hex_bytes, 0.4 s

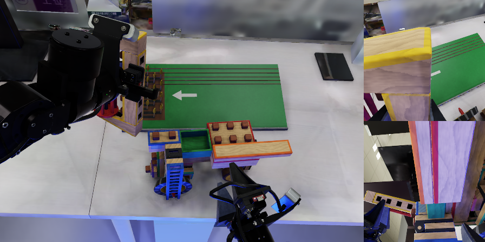R 108 544 250, -34 -6 94, -9 100 3, 87. L -74 422 409, 37 46 81, 92 -4 -39, 32. Camera 701, 4 82 57, 100 -4 0

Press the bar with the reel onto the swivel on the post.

8C99C98E57038C876B00040C70EA728DE212629FFF
